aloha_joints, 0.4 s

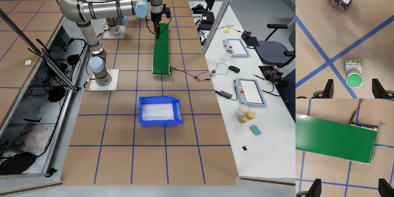R joints 96 -91 89 -92 -93 -2, 488 -199 358, 7 -3 -100, 14 -99 4, 87. L joints -23 -90 -132 -46 90 102, 272 689 81, 0 0 -100, -56 -83 0, 62. Camera 428 -1110 986, -1 48 -88, 100 0 -1
[-0.393, -1.570, -2.311, -0.802, 1.579, 1.773, 0.71, 1.680, -1.596, 1.552, -1.604, -1.617, -0.032, 1.00]

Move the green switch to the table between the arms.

[-0.394, -1.643, -2.351, -0.690, 1.579, 1.763, 0.71, 1.680, -1.596, 1.552, -1.604, -1.617, -0.032, 0.99]
